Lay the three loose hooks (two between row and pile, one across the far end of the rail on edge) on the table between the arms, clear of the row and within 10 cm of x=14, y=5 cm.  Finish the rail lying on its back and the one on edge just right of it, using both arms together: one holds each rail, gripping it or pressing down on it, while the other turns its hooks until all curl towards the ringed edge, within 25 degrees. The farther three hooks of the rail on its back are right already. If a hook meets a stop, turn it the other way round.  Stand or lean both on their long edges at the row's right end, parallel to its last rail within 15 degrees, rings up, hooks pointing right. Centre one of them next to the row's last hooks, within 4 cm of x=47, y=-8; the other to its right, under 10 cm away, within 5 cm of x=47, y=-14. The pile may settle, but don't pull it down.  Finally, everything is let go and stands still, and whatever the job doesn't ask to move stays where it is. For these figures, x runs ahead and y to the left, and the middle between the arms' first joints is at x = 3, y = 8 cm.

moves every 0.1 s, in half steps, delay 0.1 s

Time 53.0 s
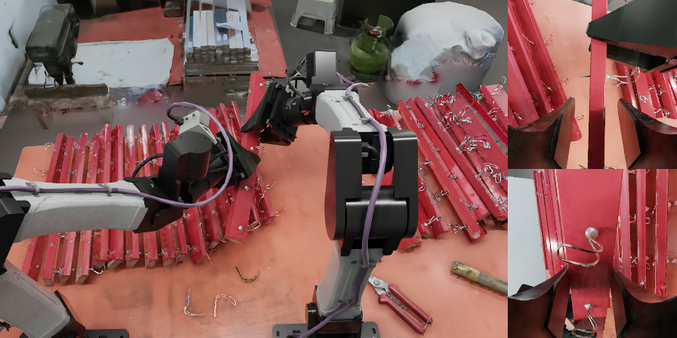C551 R498646395430557544565575507042 L497648378546529584575436481047

L502500500502502502460
L502500498502502502472
L502500498502502502487
L502500498502502502487
L502500498502502502487
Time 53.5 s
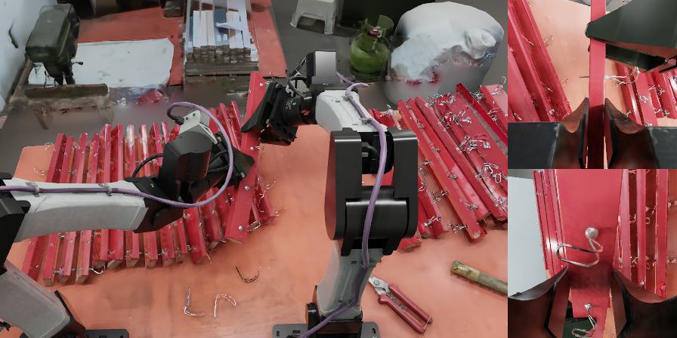C551 R498646395430557544565575507042 L497648378546528584575437480015

R498498500500500500521
R498498500500500500521
R508492497502502500520
R518484496504506498500
R539466486510512499500 L496494502
R558448476516518498500 L498494502
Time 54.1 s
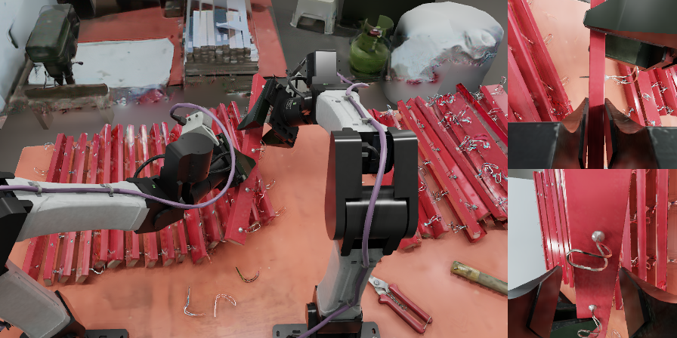C551 R499645396431556545565576506062 L497649378547529584576438479015

R568440457518516496500 L498494502
R563446445514512497500 L498494502
R538476420503492494500 L496494502
R517506396495474488500 L498494502
R499526377490456485500 L498496500
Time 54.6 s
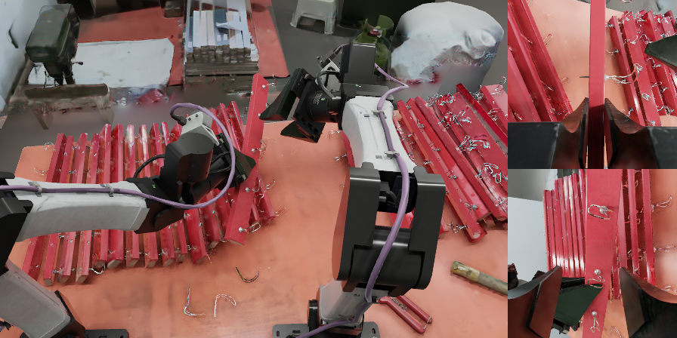C551 R511633387435552555567574509062 L498649378547529584576438479015

R494532366488446483500 L500496500
R494528364492440481493
R494516368498438480493
R492508388506442481491
R490506405510446483500
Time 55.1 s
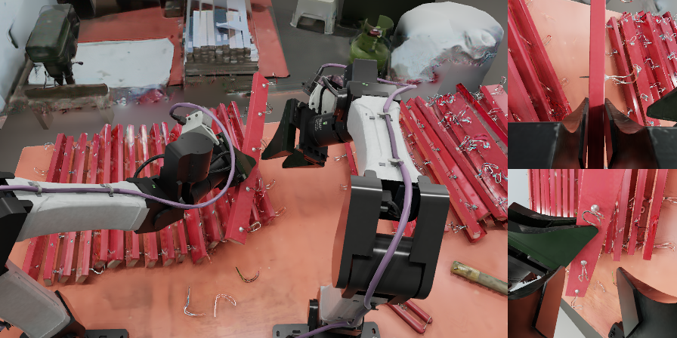C551 R510639369428561532569569524055 L498648378547528584575438479015

R483510435513460487494
R476512460513472491500
R471518477509482493500
R472530485504490496500
R473536491502494496500
